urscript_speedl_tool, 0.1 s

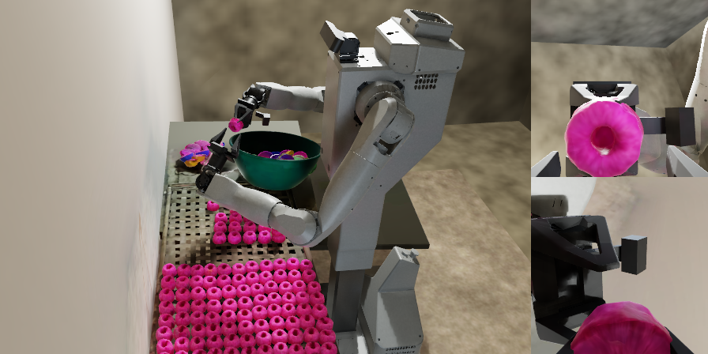R -110 895 1651, -34 17 -92, 15 -96 -23, 41. L -124 915 1619, 45 -63 64, 89 24 -39, 59. Camera 1332, 0 56 83, 100 0 0

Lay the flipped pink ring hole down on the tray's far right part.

speedl(in_tool([-0.161, -0.152, 0.015, 0.61, 0.26, -0.11]), a=5) # right
rq_move(153) # right
speedl(in_tool([0.002, -0.004, -0.125, 0.00, 0.00, 0.00]), a=5) # left
rq_move(85) # left
